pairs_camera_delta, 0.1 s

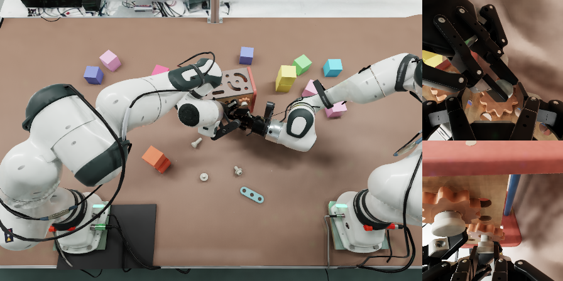R 73 -110 1057, -90 -35 24, 5 48 88, 25. L 79 -129 1062, 41 -15 90, -78 44 44, 67. Camera 1040, 0 -35 -94

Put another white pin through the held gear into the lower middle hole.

R: position x=+1 y=-2 z=+1 rotation rx=-0.6 ry=-0.8 rz=-0.7 grip=-25 | L: position x=-7 y=-1 z=+4 rotation rx=-0.1 ry=-0.7 rz=-0.4 grip=-1
